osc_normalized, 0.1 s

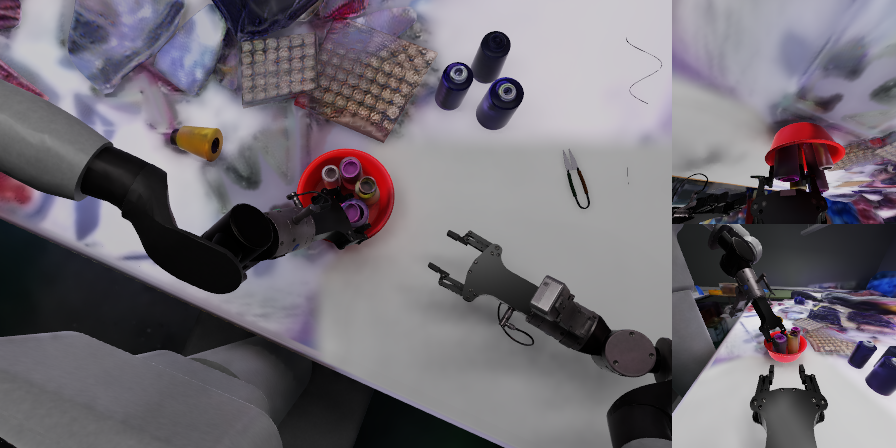R 324 -230 104, 18 97 -16, 98 -17 5, 47. L 333 -77 78, 44 -37 -82, 63 77 -1, 47. Camera 215 -142 856, 12 11 -99, 37 -93 -5

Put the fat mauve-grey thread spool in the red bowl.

[0.000, 0.000, 0.000, 0.000, 0.000, 0.000, -0.35, -0.001, 0.003, -0.016, 0.000, 0.000, 0.000, 0.16]
